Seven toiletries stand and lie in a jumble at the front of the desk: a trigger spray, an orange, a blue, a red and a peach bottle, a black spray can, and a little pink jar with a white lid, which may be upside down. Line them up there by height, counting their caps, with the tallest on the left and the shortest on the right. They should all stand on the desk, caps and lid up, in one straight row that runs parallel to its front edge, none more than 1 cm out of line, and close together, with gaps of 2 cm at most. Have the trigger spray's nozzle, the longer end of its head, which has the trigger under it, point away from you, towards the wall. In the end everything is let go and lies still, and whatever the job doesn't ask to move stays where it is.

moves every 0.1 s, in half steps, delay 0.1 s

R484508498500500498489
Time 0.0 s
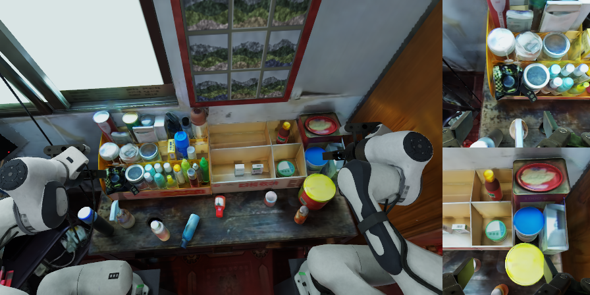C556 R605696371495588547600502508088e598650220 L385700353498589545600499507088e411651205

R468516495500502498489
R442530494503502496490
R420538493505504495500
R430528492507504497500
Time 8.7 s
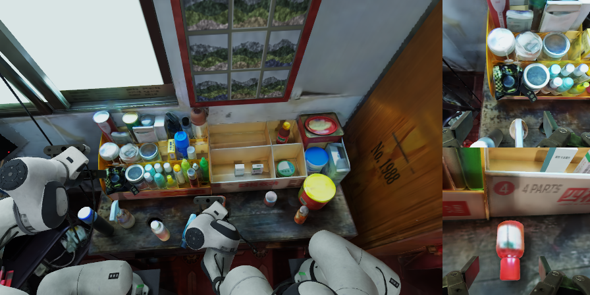C556 R496777350519581556598481494077e546656240 L385700353498589545600499507088e411651205

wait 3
R501516510
R503532521
R504544529
R507552535
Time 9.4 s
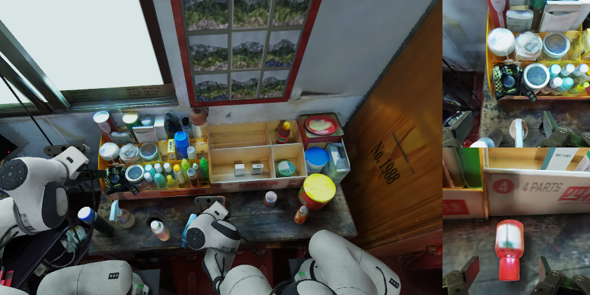C556 R496780351519581556598481494077e544656242 L385700353498589545600499507088e411651205

R507550539
R504548541
R500544540
R498542540
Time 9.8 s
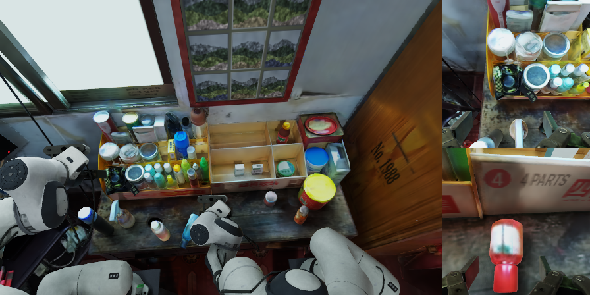C556 R499786354519582554598481494077e540658246 L385700353498589545600499507088e411651205

R495532534
R490522527506498499500
R489514523506496499500
R485510518506496499500
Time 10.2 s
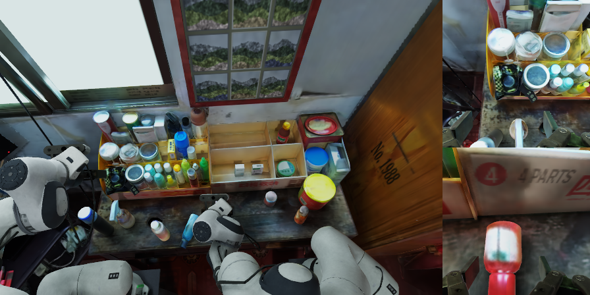C556 R500789356519582554598482494077e538659249 L385700353498589545600499507088e411651205

R487508518505498497500
R489510519
R492508517505500497460
R496508516505500497460
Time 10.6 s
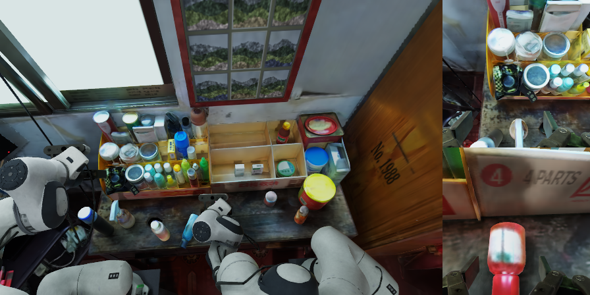C556 R498789357518582555598482495077e537660248 L385700353498589545600499507088e411651205

R499506510502500498460
R501502504502500498460
R502500498500500500460
R503500494498500500460
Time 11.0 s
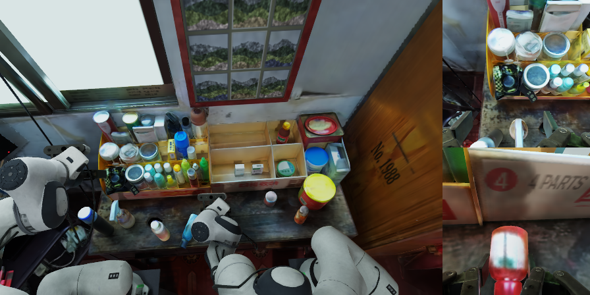C556 R498790359519580557598481495050e535663248 L385700353498589545600499507088e411651205

R503500494498500500460
R503500494
R503500494
R503500494
R503500494
R507482493495498495490
R512466490492496489490
R525454481483488479490
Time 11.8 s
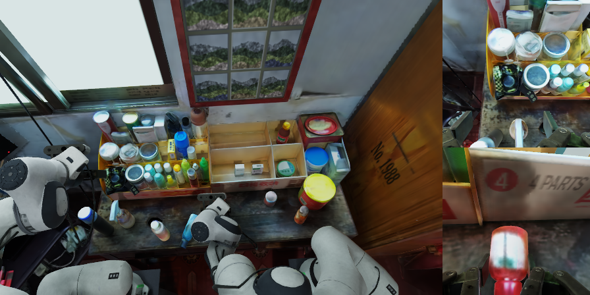C556 R498790359520580556598479496049e536663248 L385700353498589545600499507088e411651205

R530446472476482472490
R533450464468478469490
R538456461462476468490
R538464461460476468490
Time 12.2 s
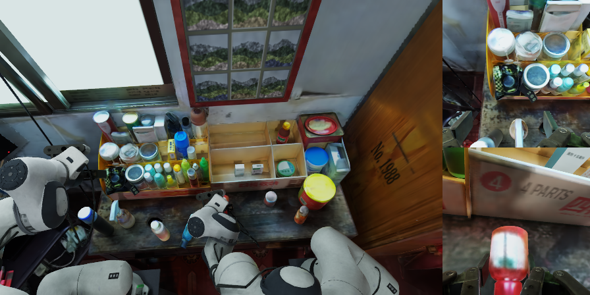C556 R504785356530582549592461508049e539657249 L385700353498589545600499507088e411651205

R539468465460476468490
R537472469460476470490
R534474475460474470490
R531474478460474472490
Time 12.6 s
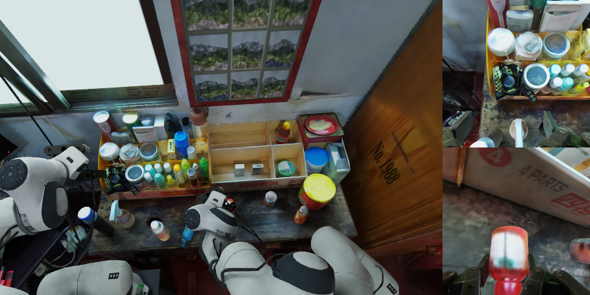C556 R510783351540583538583449525049e542651254 L385700353498589545600499507088e411651205

R529476478460474472490
R527478478457474474490
R527478478457474474490
R527478480457474476490
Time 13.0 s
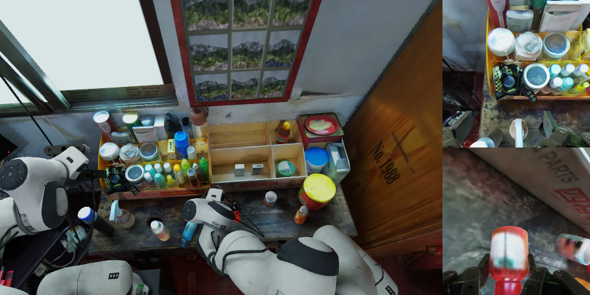C556 R517781347550583526569444545049e543647260 L385700353498589545600499507088e411651205

R527478484459474476490
R529476484459476478490
R528476486457476478490
R528476486456476480490
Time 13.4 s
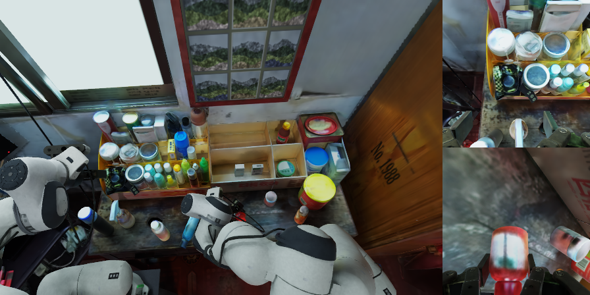C556 R523781342560579513553449567049e542646267 L385700353498589545600499507088e411651205

R528476488456476480490
R530476490456476482490
R532474490456476482490
R534476491456476482490
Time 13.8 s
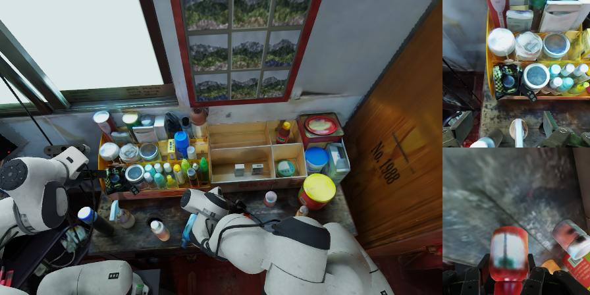C556 R528780338567574502542460582049e541646271 L385700353498589545600499507088e411651205

R536478491456476482490
R538482491456476482490
R541486494456478482490
R538496499460480484490
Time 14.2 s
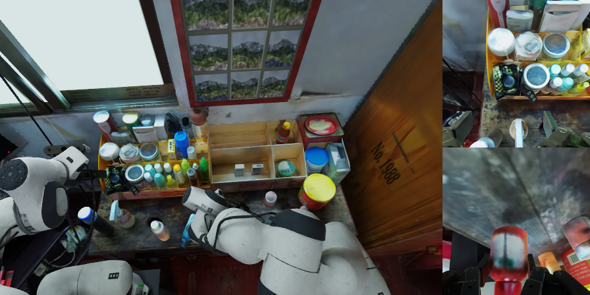C556 R535779332574566489529483594049e539648276 L385700353498589545600499507088e411651205

R533504507466482485490
R527510512474484486490e470532514
R518508515481486489490
R507510519491490493490
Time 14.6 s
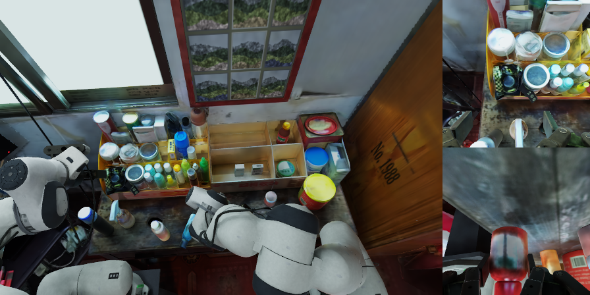C556 R540781329579559483522498598049e537650279 L385700353498589545600499507088e411651205

R499512518497494495490
R494514517
R494514517
R493516519500498500490
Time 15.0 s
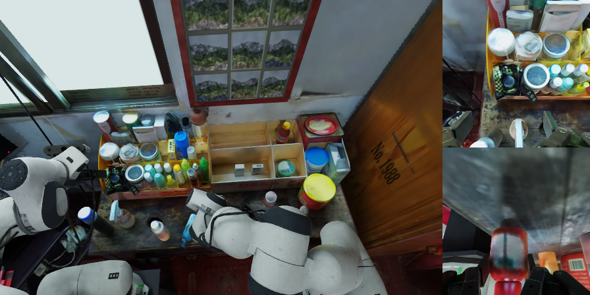C556 R541783329580557484520500598049e534652279 L385700353498589545600499507088e411651205

R493514521
R491510521
R491506521
R489504521
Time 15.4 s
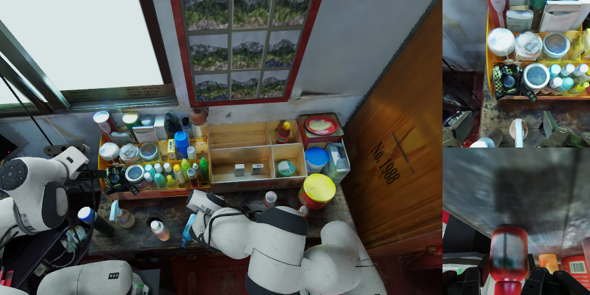C556 R542785329581556483520501598049e533654279 L385700353498589545600499507088e411651205

R489502521
R491500519
R496500514
R501500510
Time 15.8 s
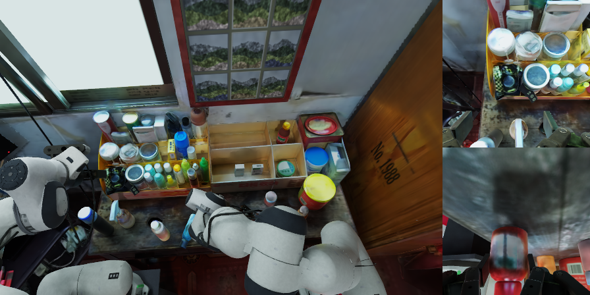C556 R540785331580558484520501598049e533655279 L385700353498589545600499507088e411651205

R503498505
R504498503
R502498502
hold
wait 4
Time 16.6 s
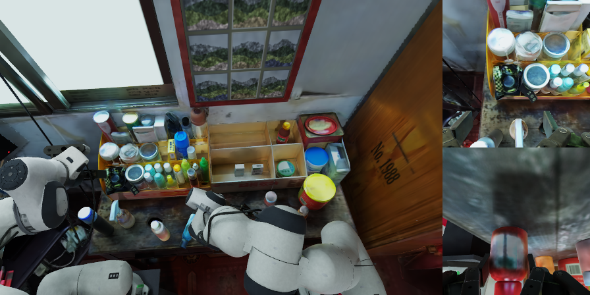C556 R540785332580558484520500598049e533655280 L385700353498589545600499507088e411651205

hold
hold
hold
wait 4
R502498500500500500528
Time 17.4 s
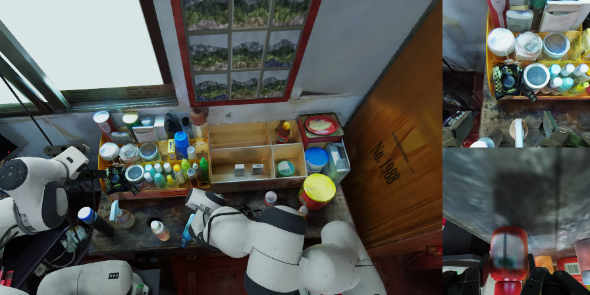C556 R540785332580557485519500598049e533655280 L385700353498589545600499507088e411651205

R502498500500500500528
R502498500500500500528
R502498498500502500522
R488490502500502500509
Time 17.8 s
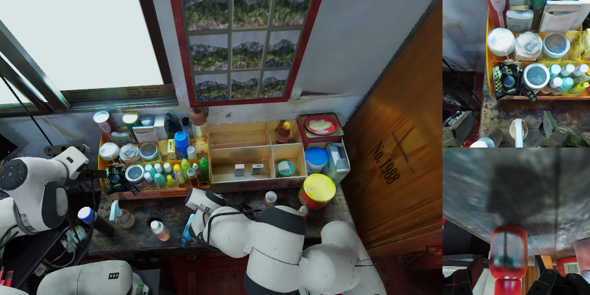C556 R540785332581557485518500598073e533655280 L385700353498589545600499507088e411651205

R473480504
R454462508
R440448512
R461424519
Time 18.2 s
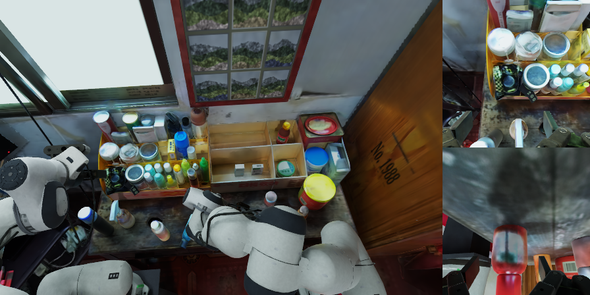C556 R536782333580557485518500598077e533654280 L385700353498589545600499507088e411651205

R489404523
R531408523
R559418514e559434498
R578432505493504505500e567428497
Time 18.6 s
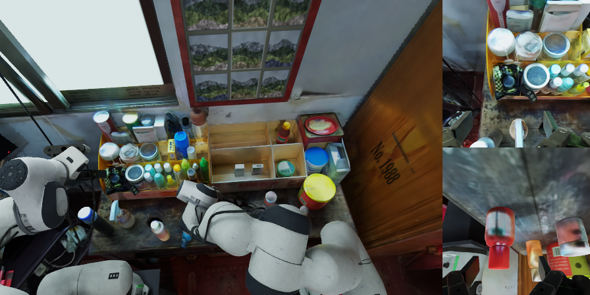C556 R535770339582556487518497598077e535651280 L385700353498589545600499507088e411651205

R593446497493502505500
R600458492493502505500
R600468492493500507500
R600476492494502513500
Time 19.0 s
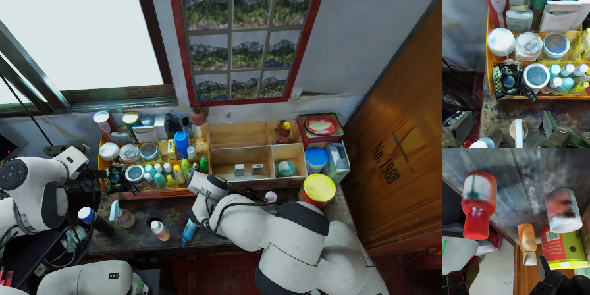C556 R549762343583554486518497598077e542644280 L385700353498589545600499507088e411651205

R600480492493502521500
R594484489494502527500
R593488483493502537500e710390570
R578490475494504542500e774398618
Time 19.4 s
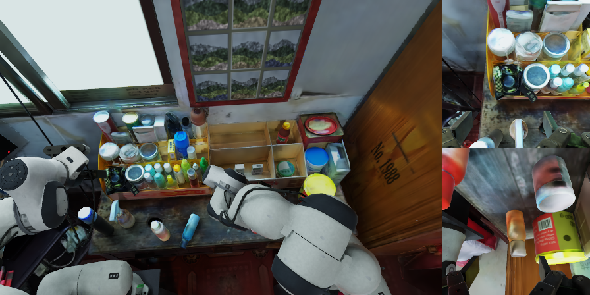C556 R564757348580558489516497599077e557635284 L385700353498589545600499507088e411651205

R560508462492506543500
R533520452490508541500
R532522458493510550500e823496643
R539516469495510548500e824528611
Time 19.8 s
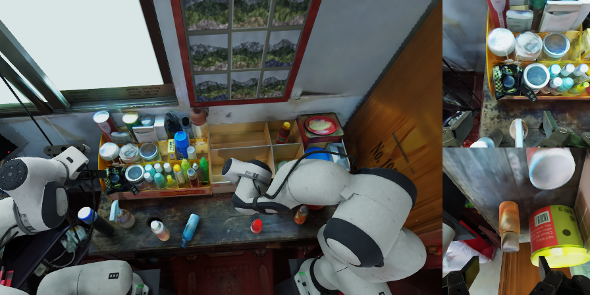C556 R574756348572568488516500599077e586626296 L385700353498589545600499507088e411651205

R540514471496508544500e798544581
R535518465494510544500
R525518465496510540500
R518514470500508530500
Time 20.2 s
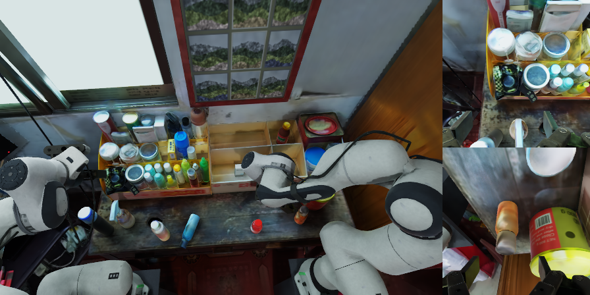C556 R583758348560579485517506598077e616629305 L385700353498589545600499507088e411651205

R514508476503506523500
R505504478504504515500
R501504480505502509500
R501508482505502507500
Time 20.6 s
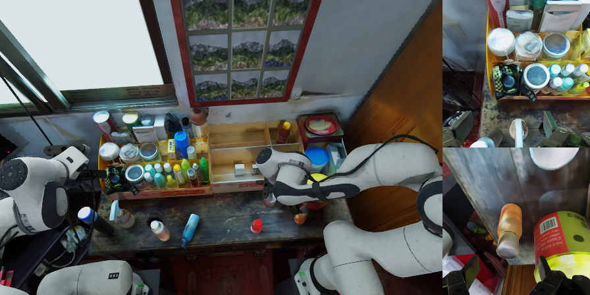C556 R586759347553583483519508598077e630633304 L385700353498589545600499507088e411651205

R503512482505502505500
R505514482505502507500
R502516484505504509500
R498514484505504509500
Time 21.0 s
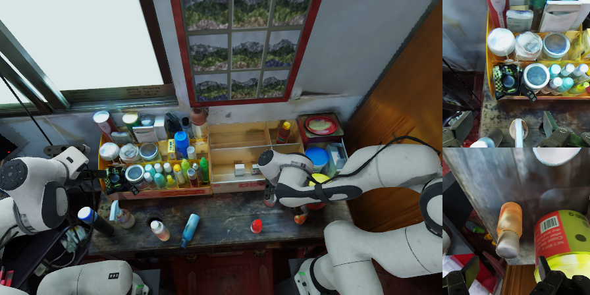C556 R587760347554583484517507598077e632633304 L385700353498589545600499507088e411651205

R494510485503504508500
R490508484503504508500
R488506486503504508500
R488506486503504508500
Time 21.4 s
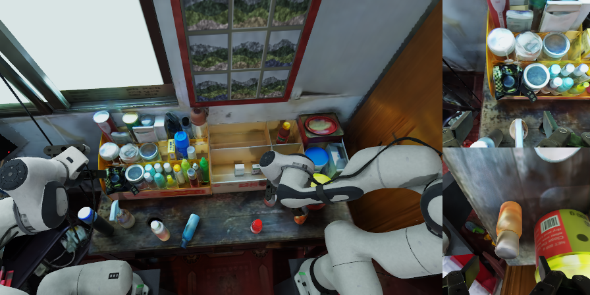C556 R588761347553583484518507598077e632634303 L385700353498589545600499507088e411651205

R488506486503504508500
R492504487503504507500
R493502491503502507500
R495500495
